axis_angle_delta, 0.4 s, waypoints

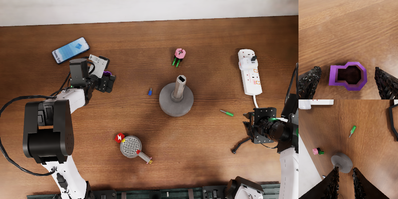R 229 -288 176, 48 16 -86, -87 4 -48, 20. L 485 200 28, 65 -31 -70, -44 -90 -1, 87. Camera 33 24 906, 35 0 -94, -4 -100 -1

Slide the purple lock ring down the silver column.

right position: 0.0 0.0 0.0; rotation: -0.62 0.79 -0.05 0.3; gripper: 2.0
left position: -0.4 0.0 -1.4; rotation: 0.03 0.99 0.10 1.2; gripper: 8.8
